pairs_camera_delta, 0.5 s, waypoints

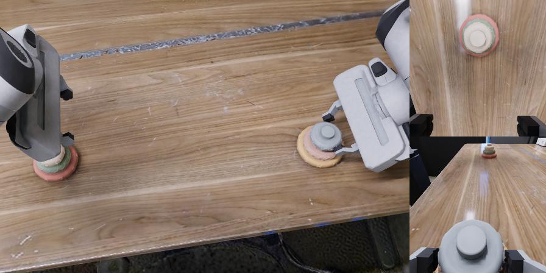R 249 -6 845, -74 44 52, -17 -86 48, 59. L -231 -35 737, 37 39 84, -17 -86 47, 77. Camera 797, 0 -48 -88

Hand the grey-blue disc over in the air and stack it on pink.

R: position x=+1 y=+2 z=+5 rotation rx=+0.6 ry=+0.0 rz=-0.1 grip=-5 | L: rotation rx=+0.0 ry=+0.0 rz=-0.1 grip=+1
